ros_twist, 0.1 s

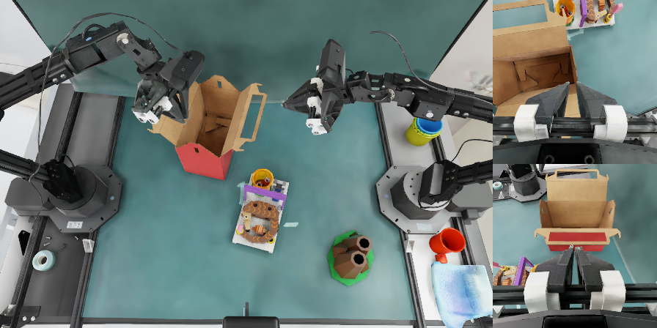R 124 -91 298, 19 83 -52, 98 -22 1, 0. L 96 148 295, -21 -35 -91, -92 40 6, 9. Camera -304 -1 906, 42 1 -91, 0 -100 -1

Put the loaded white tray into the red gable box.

right_twist: {linear: {x: -0.002, y: -0.022, z: 0.011}, angular: {x: 0.12, y: -0.02, z: -0.02}}
right_gripper: {position: 0.000}
left_twist: {linear: {x: -0.071, y: -0.053, z: -0.010}, angular: {x: 0.08, y: 0.03, z: -0.11}}
left_gripper: {position: 0.015}
